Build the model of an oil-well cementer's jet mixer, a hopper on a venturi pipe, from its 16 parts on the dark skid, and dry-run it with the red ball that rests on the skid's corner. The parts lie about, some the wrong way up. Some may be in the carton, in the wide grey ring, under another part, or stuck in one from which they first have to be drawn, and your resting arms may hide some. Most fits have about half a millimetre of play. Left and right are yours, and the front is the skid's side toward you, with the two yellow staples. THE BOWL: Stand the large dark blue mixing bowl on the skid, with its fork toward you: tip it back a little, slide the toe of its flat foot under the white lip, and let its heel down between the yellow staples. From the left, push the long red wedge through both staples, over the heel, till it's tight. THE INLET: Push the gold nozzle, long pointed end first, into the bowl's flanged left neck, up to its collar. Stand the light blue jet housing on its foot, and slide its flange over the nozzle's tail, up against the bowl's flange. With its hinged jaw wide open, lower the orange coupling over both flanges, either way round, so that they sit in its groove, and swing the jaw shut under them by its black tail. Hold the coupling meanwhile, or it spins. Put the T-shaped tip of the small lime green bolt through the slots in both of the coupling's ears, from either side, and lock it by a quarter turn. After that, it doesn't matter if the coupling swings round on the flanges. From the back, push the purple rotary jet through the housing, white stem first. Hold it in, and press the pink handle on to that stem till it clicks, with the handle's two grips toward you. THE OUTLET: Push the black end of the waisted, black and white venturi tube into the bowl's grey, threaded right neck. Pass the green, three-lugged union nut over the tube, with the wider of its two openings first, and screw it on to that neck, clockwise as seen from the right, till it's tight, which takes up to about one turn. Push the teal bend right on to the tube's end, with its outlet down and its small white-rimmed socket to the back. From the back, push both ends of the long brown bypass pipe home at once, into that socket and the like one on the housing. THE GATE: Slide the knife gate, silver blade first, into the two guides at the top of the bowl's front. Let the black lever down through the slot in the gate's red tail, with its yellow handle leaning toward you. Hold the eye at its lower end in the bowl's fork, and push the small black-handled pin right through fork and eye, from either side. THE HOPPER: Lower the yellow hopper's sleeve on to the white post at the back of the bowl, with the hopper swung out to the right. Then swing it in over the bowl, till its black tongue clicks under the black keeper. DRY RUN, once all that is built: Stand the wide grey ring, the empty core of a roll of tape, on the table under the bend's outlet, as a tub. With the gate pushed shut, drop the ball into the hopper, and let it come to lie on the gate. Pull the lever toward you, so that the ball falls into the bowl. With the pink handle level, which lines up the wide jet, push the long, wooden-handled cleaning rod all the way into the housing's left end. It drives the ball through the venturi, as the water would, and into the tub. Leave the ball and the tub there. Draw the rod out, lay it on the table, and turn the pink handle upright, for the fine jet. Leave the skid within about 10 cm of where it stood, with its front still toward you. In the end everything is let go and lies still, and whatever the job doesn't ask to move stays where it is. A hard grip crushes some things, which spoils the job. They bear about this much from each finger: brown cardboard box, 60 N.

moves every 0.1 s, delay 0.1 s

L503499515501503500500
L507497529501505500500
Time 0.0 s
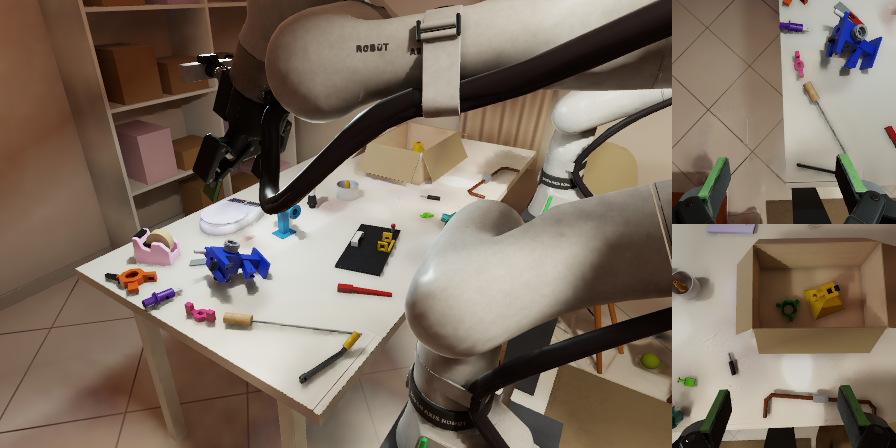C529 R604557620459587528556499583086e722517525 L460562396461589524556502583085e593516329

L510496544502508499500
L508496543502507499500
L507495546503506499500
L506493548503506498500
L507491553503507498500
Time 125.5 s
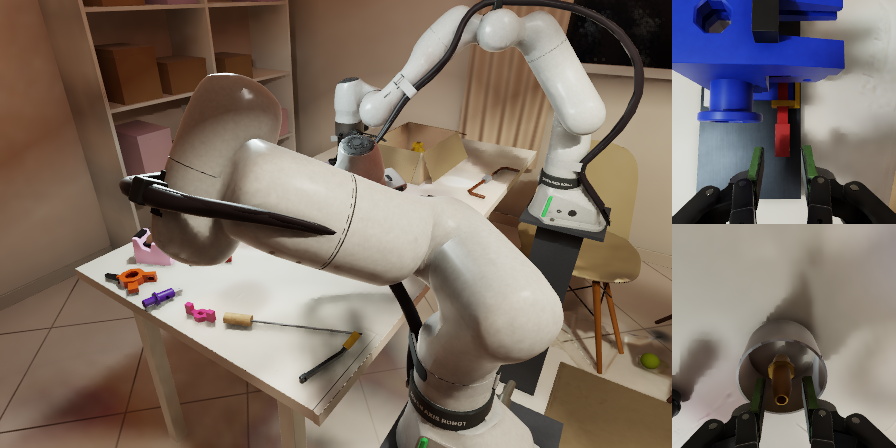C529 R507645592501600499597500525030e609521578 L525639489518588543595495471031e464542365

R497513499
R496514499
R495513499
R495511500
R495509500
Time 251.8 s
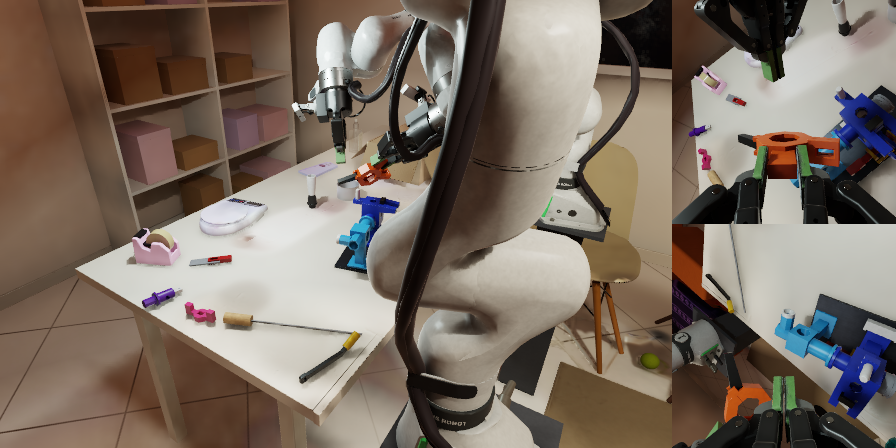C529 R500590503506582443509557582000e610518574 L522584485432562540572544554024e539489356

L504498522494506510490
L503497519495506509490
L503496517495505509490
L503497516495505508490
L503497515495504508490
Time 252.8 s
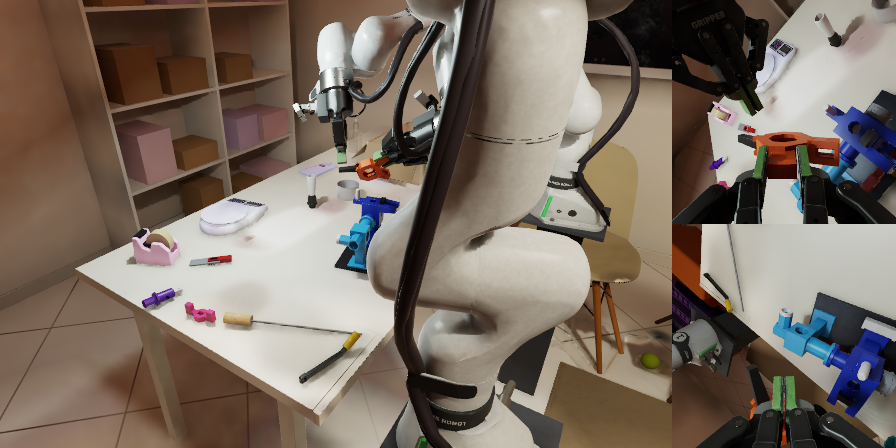C529 R501591503506582443509556582000e611518574 L524586496428553544569561539024e542490369

L501495505498501503490
L501495505498501503490
L501495504498501503490
L501496504
L500498503
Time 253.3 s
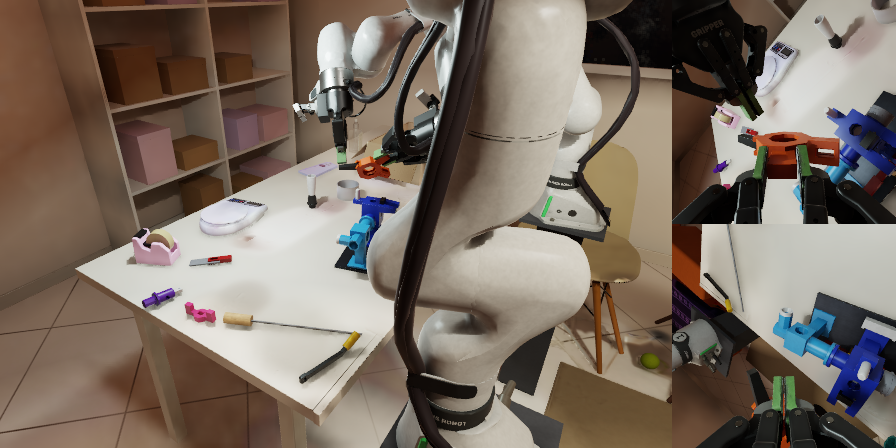C529 R501591503506582443509556582000e611518574 L524585497427552545568563537024e543490370

L500500501
hold
hold
hold
hold
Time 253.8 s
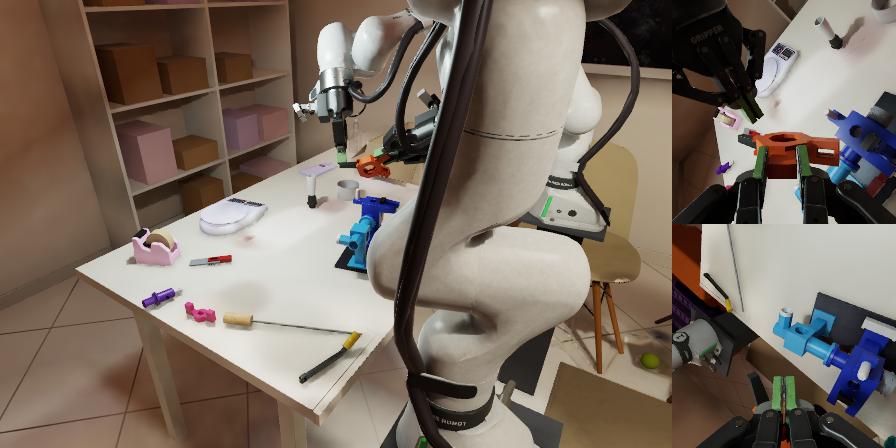C529 R501591503506582443509556582000e611518574 L524585497426551544567565536024e543490370

hold
R500508492
R501516485
R502523478
R502527474
R498517477
R495507481
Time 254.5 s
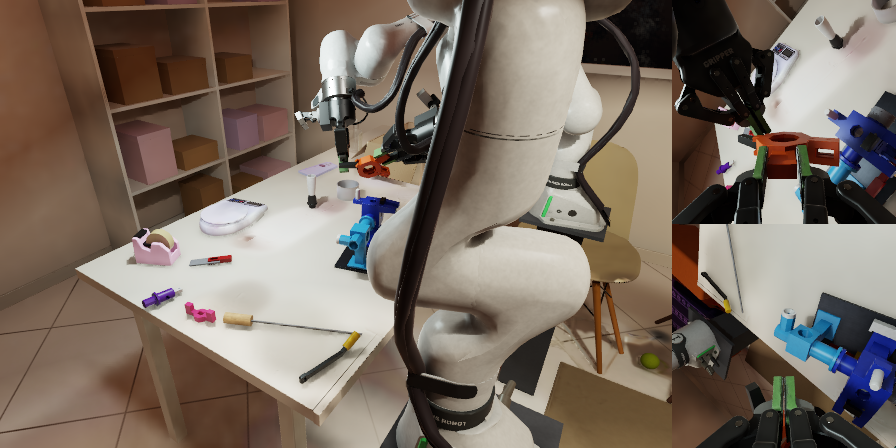C529 R502596498506582443508556582000e610518573 L524585497426551544567565537024e543490370

R491496486
R489489487
R489484486
R491482486
R496482487
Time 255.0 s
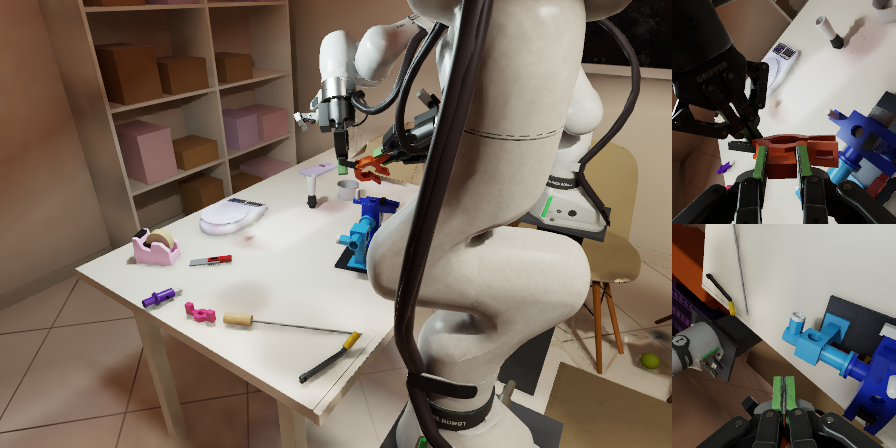C529 R501594494505582443508557582000e610518571 L524585497426551544567565537024e543490370

R500482488
R505482490
R509482491
R514482491
R517482491500499497500
